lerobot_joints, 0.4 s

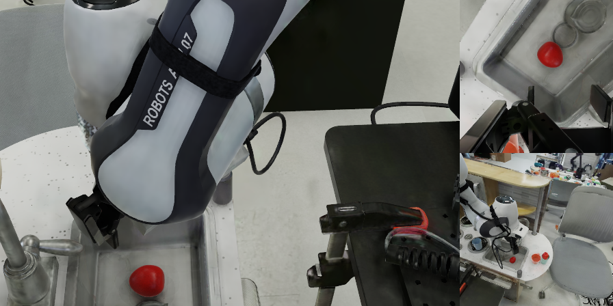R joints -7 52 -10 -110 16 165 19, 575 -195 70, 6 -7 -100, 73 68 0, 62. Camera 481 287 700, -3 -68 -73, -100 4 0
{"j1.pos": -6.8, "j2.pos": 51.7, "j3.pos": -9.7, "j4.pos": -110.2, "j5.pos": 16.1, "j6.pos": 165.2, "j7.pos": 18.8, "grip.pos": 70}

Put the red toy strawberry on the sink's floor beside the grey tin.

{"j1.pos": -2.3, "j2.pos": 36.0, "j3.pos": -14.2, "j4.pos": -124.2, "j5.pos": 13.7, "j6.pos": 162.6, "j7.pos": 18.6, "grip.pos": 70}
